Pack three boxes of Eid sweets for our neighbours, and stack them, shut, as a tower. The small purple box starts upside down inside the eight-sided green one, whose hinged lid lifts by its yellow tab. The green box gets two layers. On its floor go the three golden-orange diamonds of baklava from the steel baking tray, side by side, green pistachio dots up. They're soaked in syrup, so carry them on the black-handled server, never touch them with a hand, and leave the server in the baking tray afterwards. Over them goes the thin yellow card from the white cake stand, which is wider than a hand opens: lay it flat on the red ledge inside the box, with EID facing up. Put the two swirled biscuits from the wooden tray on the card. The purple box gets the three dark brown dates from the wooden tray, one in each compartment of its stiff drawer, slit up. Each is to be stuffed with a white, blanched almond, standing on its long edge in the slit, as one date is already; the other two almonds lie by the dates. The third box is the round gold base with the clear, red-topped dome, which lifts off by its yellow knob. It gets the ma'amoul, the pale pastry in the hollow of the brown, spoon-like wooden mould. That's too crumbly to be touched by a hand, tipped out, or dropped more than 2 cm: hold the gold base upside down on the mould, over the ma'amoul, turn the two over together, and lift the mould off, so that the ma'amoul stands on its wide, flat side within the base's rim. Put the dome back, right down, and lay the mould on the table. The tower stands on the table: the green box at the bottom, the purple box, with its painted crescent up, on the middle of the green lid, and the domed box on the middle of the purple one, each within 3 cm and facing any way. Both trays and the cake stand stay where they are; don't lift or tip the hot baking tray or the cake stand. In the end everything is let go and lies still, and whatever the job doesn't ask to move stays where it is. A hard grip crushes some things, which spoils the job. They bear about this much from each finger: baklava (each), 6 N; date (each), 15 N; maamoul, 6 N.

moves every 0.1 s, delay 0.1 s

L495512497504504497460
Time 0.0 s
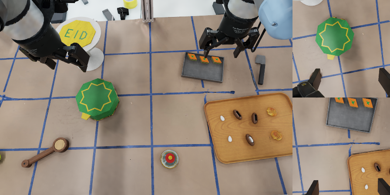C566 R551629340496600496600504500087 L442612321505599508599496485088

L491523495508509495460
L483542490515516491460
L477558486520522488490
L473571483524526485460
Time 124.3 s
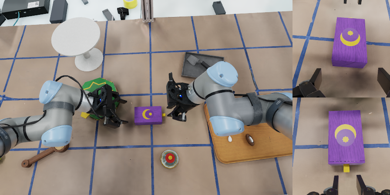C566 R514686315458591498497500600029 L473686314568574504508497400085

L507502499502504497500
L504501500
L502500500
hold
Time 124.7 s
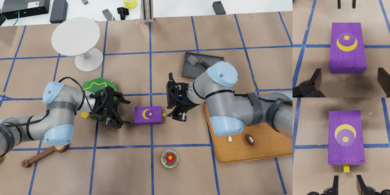C566 R514686315458591498497500600029 L475687313571571502503499400085

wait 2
L507505500
L514511501
L521517501
L526522501
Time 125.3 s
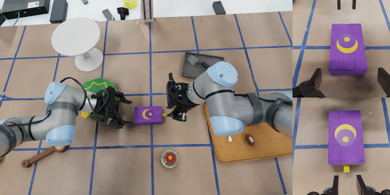C566 R514686315458591498497500600029 L477688314571571502503500400085

L525522501
L524522500
L518517500
L513513500
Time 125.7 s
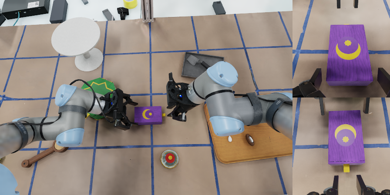C566 R514686315458591498497500600029 L483693314571571502503500400085

L508508500
L504505500
L502502500500500500468
L501501500500500500468
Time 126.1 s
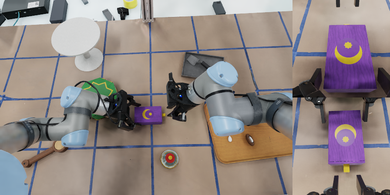C566 R514686315458591498497500600029 L485695314571571502503500400085

L500500500500500500468
hold
L500500500500500500477
L500500500500500500481
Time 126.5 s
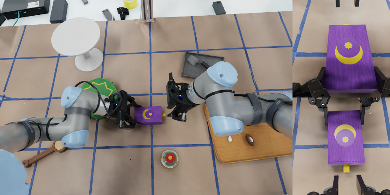C566 R514686315458591498497500600029 L486695314571571502503500400071

L500500500500500500481
R497507500 L500500500500500500481
R493514500
R490522500
R487528500
R488529500
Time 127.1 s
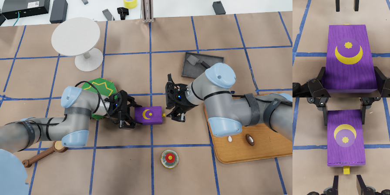C566 R513688315458591498497500600029 L486695314571571502503500400071

R489528500
R492523500
R494517500
R496511500
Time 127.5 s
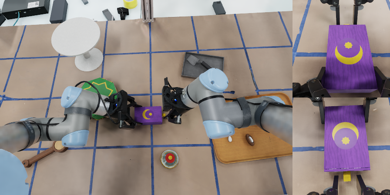C566 R510695315458591498497500600029 L486695314571571502503500400071

R498507500
R499504500500499500470
R499502500500499500470
R500501499500499500470
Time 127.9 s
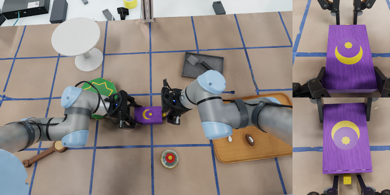C566 R509697315458591498497500600029 L486695314571571502503500400071

R500500500
R500499500500500500480
R500499500500500500487
R500499500500500500487
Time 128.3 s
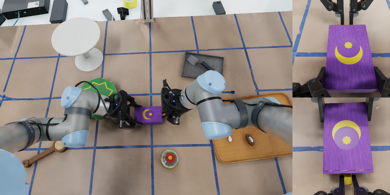C566 R509697315458591498496500600013 L486695314571571502503500400071

R509499500500500500487
R517499501
R526499501
R532499501
R535499501
R536499501
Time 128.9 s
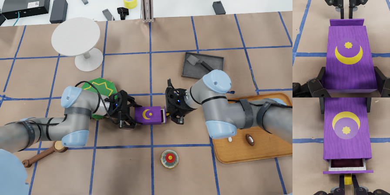C566 R515697315458591498496501600013 L486695314571571502503500400071

R537499502
R537500502
R537500502
R537500502
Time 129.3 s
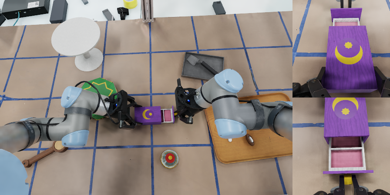C566 R523697315458591498496501600013 L486695314571571502503500400071

R538500501
R538499501
R530499501
R523499501
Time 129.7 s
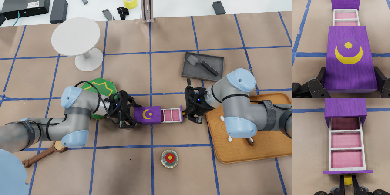C566 R532697315458591498496501600013 L486695314571571502503500400071

R514499501501501500521
R508499500501501500521
R505499500501501500521
R503499500500500500521
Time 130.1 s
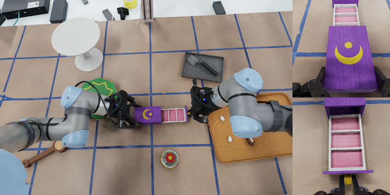C566 R536697316458591498496500600014 L486695314571571502503500400071

R501499500500500500517
hold
hold
hold
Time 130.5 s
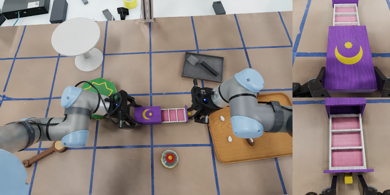C566 R536697315458591498496500600033 L486695314571571502503500400071

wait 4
R500489500
R500478500
R514467499501497495500
R528459497502495491500
R552470495503490482500
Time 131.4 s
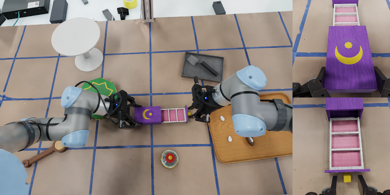C566 R537692316459591498496500600033 L486695314571571502503500400071

R572482494504487476500
R584498493504485471500
R590511492504484469500
R581516493504485472500
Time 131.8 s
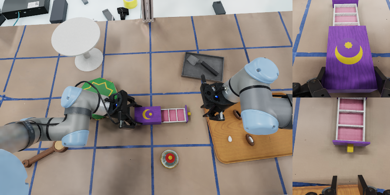C566 R552687315476597498486498599033 L486695314571571502503500400071

R570518493503487476500
R549514495502491483500
R531509497501494490500
R517506498500497494500
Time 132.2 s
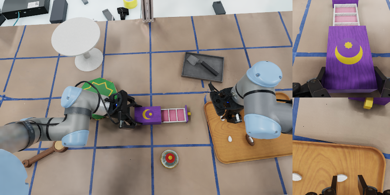C566 R569691313496600500476499597033 L486695314571571502503500400071

R508504498500498497500
R504503498
R502502498
R501502499
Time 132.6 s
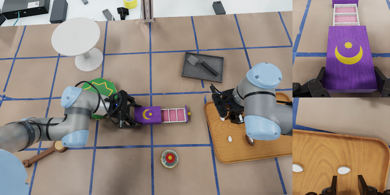C566 R572692313500600500474500596033 L486695314571571502503500400071

hold
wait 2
R494507497500497501500
R489514494500494501500
R488520494500493501500
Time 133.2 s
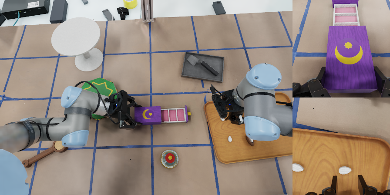C566 R572693312500600500472500596033 L486695314571571502503500400071

R488524494500493500500
R492521496500495500500
R495516498500497500500
R497510499
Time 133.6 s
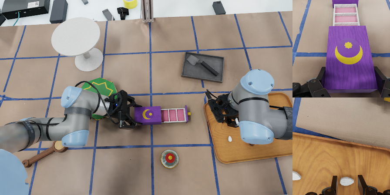C566 R570698311500600500467500595033 L486695314571571502503500400071

R498506499
R499503500500500500489
R499501500500500500489
R499500500500500500489
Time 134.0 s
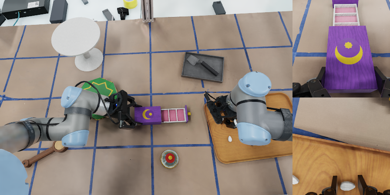C566 R569700311500600500467500594033 L486695314571571502503500400071

hold
R500499500500500500495
hold
hold
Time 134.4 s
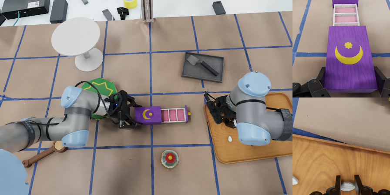C566 R569700311500600500467500594023 L486695314571571502503500400071

R500488500
R500477500
R510464500500503506500
R520455501499506513500
R533461500499510521500
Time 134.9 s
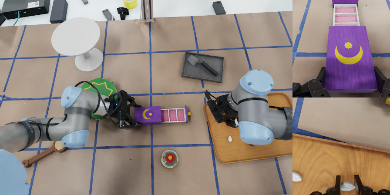C566 R570696311498600499467500594023 L486695314571571502503500400071

R543470500498512527500
R549479500498514531500
R553486500497516533500
R555489500497516534500
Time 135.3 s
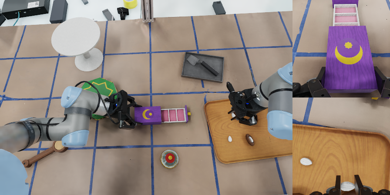C566 R579688310478598498476497597023 L486695314571571502503500400071

R556490500497517535500
R557492500497517535500
R557492500498517535500
R558492500498517535500
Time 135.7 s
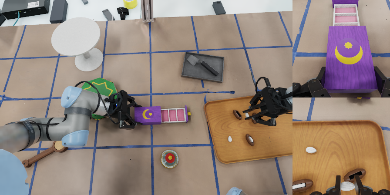C566 R592687310451587500490495599023 L486695314571571502503500400071

R558492500498517535500
R555494500498516536500
R552497500498514537500
R546501499500511538500
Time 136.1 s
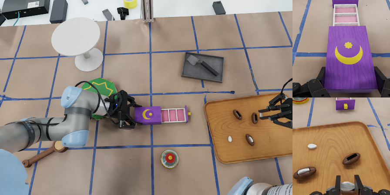C566 R605685310428569506505497600023 L486695314571571502503500400071

R540505499501508538500
R534508498503505537500
R529510498504503536500
R521508499503502527500
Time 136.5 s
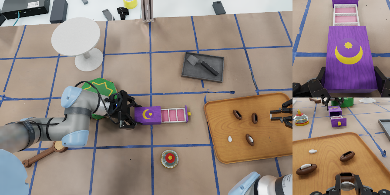C566 R614686309411544511513500599023 L486695314571571502503500400071

R514506499502501518500
R508503500501501510500
R505501500501501505500
R503500500
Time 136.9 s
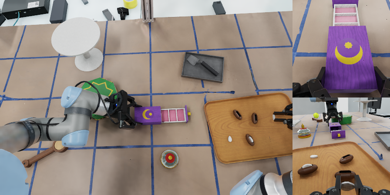C566 R618688309405527513514500599023 L486695314571571502503500400071

hold
hold
R492500501
R482501502
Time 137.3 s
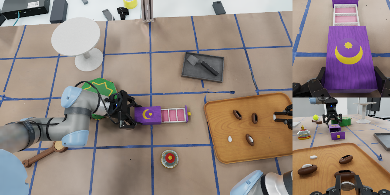C566 R619688309404525514514500599023 L486695314571571502503500400071

R472502503500499499500
R464502504
R462503504
R462503504
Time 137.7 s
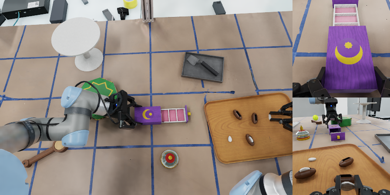C566 R614689310404525514514500599023 L486695314571571502503500400071

R469504503
R476505502
R482506501
R486506501
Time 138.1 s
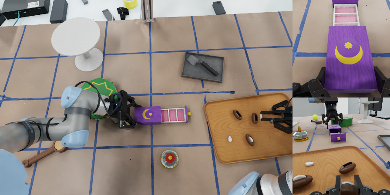C566 R606690311404525513514500599023 L486695314571571502503500400071

R489506501
R490506501
R492505501
R494504500
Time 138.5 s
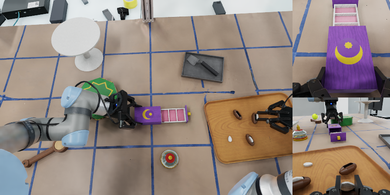C566 R603691311404526513514500599023 L486695314571571502503500400071

R496503500
R498502500
hold
hold
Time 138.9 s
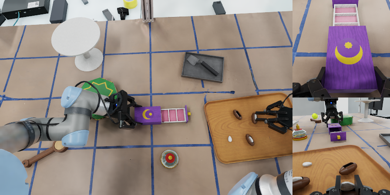C566 R602692311404526513514500599023 L486695314571571502503500400071

R501500500500499500507
R501499500500499500507
R501499500500499500507
R501499500500500500507
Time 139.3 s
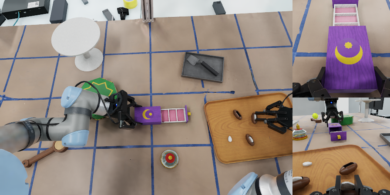C566 R602692311404526513513500599025 L486695314571571502503500400071

hold
hold
hold
hold
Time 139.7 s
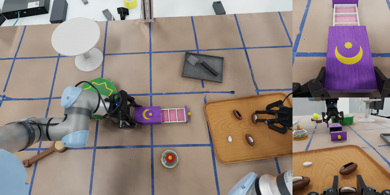C566 R602692311404526513513500599030 L486695314571571502503500400071

R505491499
R509481499
R511479498499500489527
R512480499497500479527
R510487499496500469527
R507494499495500462527
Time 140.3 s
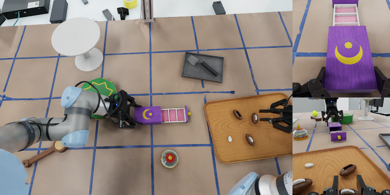C566 R605688311406532513513500599035 L486695314571571502503500400071

R505499499495500458517
R505501500494500456500
R505503500494500455500
R505503500494501455500
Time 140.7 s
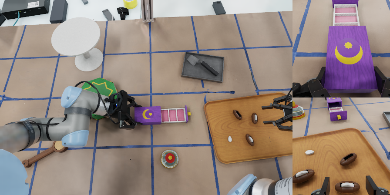C566 R606687310422562510512500599057 L486695314571571502503500400071

R505503500495501455500
R505502500495501455500
R505502501495501455500
R505501501495501454500
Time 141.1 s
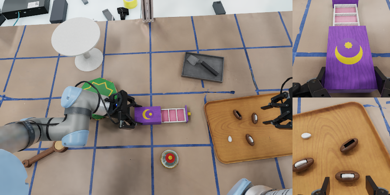C566 R607688310450586506513501599057 L486695314571571502503500400071

R505501501495500455500
R505500501496500456500
R504499501497500467500
R503498501499500478500
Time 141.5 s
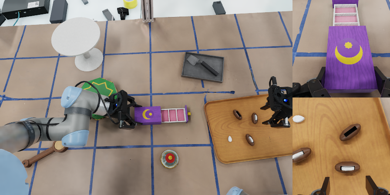C566 R608689310485599501513501599057 L486695314571571502503500400071

R502498501500501487500
R501498501500500494500
R500499501500500497500
hold
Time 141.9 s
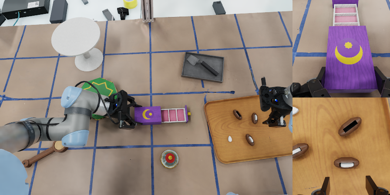C566 R609689310499600500513500599057 L486695314571571502503500400071

hold
hold
hold
hold
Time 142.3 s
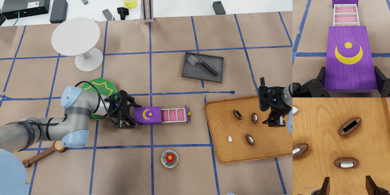C566 R609689310500600500513500599057 L486695314571571502503500400071

hold
R495505501
R490511501
R487518502
R484524501500501500500
R487526501
R490527500
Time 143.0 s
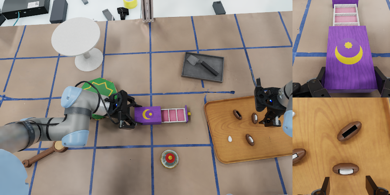C566 R606692311500600500513500599057 L486695314571571502503500400071

R494522499
R497518499
R498512499
R499507499
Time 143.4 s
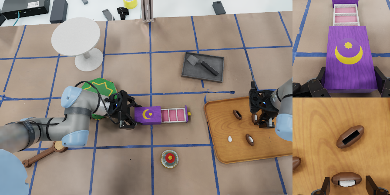C566 R604697311500600501514499599057 L486695314571571502503500400071

R499504499499500500492
R499502499499500500492
R499502499500500500492
R500501499
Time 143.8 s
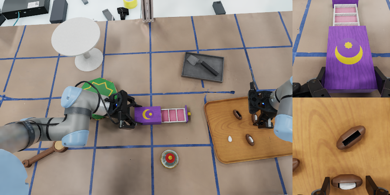C566 R604698311500600500514500599055 L486695314571571502503500400071

hold
hold
hold
hold
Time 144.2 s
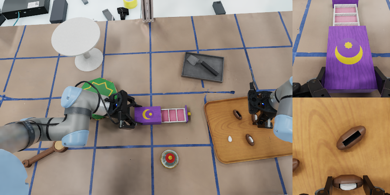C566 R604699311500600500514500599049 L486695314571571502503500400071

hold
R500489499
R499478499
R486462500
R474450503500498500500
R452452504500497500500
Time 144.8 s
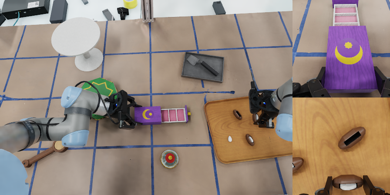C566 R603695310500600500514500599049 L486695314571571502503500400071

R433458504500496500500
R419467504500495500500
R411474504500494500500
R406481504500494500500
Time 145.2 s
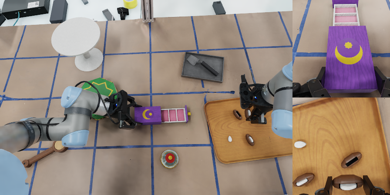C566 R589685311500600500511500599049 L486695314571571502503500400071

R404485504501494500500
R402490503501494500500
R402495503500494500500
R401501503500494500500
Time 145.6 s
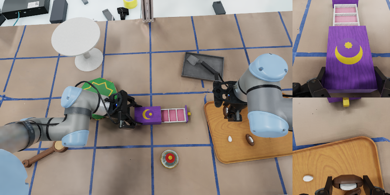C566 R566681313500600500506500600049 L486695314571571502503500400071

R401505503500494500500
R402508503500494500500
R402510504500494500500
R405513504500495500500
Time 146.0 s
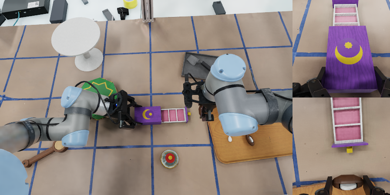C566 R543682313500600500500500600049 L486695314571571502503500400071

R407515504500496500500
R419514503
R430513503
R452509502
